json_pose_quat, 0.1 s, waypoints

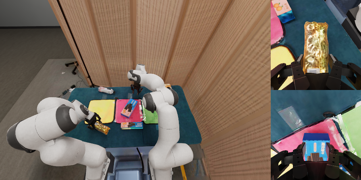R 623 -33 122, -31 15 -94, -44 -90 1, 44. L 260 294 89, -20 -45 -87, -92 40 0, 54. Camera -116 -47 1087, 63 1 -78, 3 -100 0
{"right": {"position": [0.623, -0.033, 0.122], "rotation": [0.037, -0.959, 0.221, 0.172], "gripper": 0.044}, "left": {"position": [0.260, 0.294, 0.089], "rotation": [0.215, 0.530, -0.808, 0.140], "gripper": 0.054}}

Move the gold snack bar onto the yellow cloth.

{"right": {"position": [0.624, -0.033, 0.122], "rotation": [0.038, -0.959, 0.224, 0.170], "gripper": 0.045}, "left": {"position": [0.257, 0.295, 0.092], "rotation": [0.215, 0.534, -0.805, 0.146]}}
